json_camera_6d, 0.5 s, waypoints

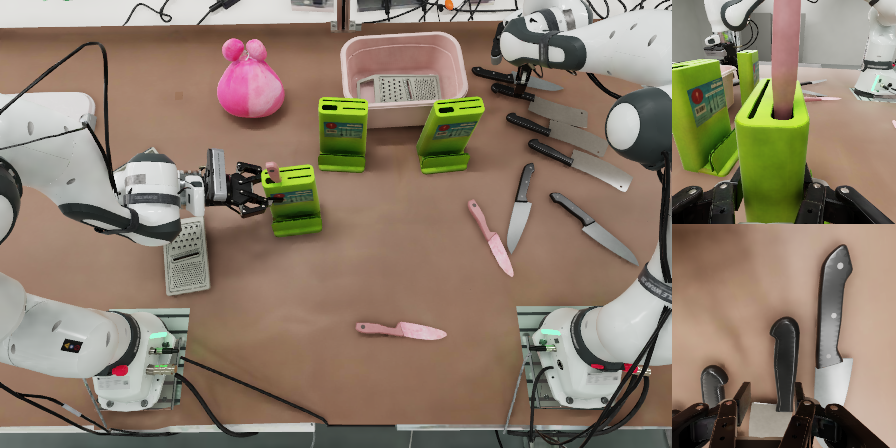R 536 -400 1166, 21 39 90, 31 -90 32, 44. L -144 -83 980, 93 -4 36, 16 93 -32, 49. Camera 1035, -1 -32 -95
{"right": {"position": [0.536, -0.400, 1.166], "rotation": [-0.929, -0.208, 0.306, 0.307, -0.895, 0.323], "gripper": 0.044}, "left": {"position": [-0.144, -0.083, 0.980], "rotation": [0.328, -0.357, -0.874, 0.164, 0.933, -0.320], "gripper": 0.049}}

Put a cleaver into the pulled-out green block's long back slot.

{"right": {"position": [0.535, -0.407, 1.177], "rotation": [-0.930, -0.204, 0.305, 0.298, -0.904, 0.306], "gripper": 0.044}, "left": {"position": [-0.145, -0.082, 0.980], "rotation": [0.329, -0.356, -0.875, 0.158, 0.934, -0.320], "gripper": 0.009}}
